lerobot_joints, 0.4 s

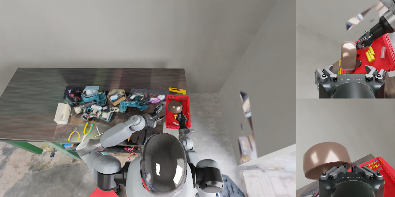R joints -81 79 20 96 36 15 -2, 548 -192 159, 99 8 7, 10 -88 -47, 10. L joints 38 -50 20 -122 24 32 38, 472 -66 245, 57 -65 -50, -62 5 -78, 86. Camera -91 34 1313, 53 2 -85, 2 -100 -1
{"right_j1.pos": -81.2, "right_j2.pos": 78.8, "right_j3.pos": 19.7, "right_j4.pos": 96.0, "right_j5.pos": 35.6, "right_j6.pos": 14.7, "right_j7.pos": -2.1, "right_grip.pos": 9, "left_j1.pos": 38.3, "left_j2.pos": -50.2, "left_j3.pos": 20.3, "left_j4.pos": -121.9, "left_j5.pos": 24.1, "left_j6.pos": 31.8, "left_j7.pos": 38.3, "left_grip.pos": 85}

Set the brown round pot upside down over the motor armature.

{"right_j1.pos": -80.2, "right_j2.pos": 75.7, "right_j3.pos": 15.9, "right_j4.pos": 95.3, "right_j5.pos": 42.0, "right_j6.pos": 18.8, "right_j7.pos": -0.4, "right_grip.pos": 0, "left_j1.pos": 35.4, "left_j2.pos": -53.1, "left_j3.pos": 21.2, "left_j4.pos": -119.1, "left_j5.pos": 26.4, "left_j6.pos": 29.7, "left_j7.pos": 41.6, "left_grip.pos": 85}
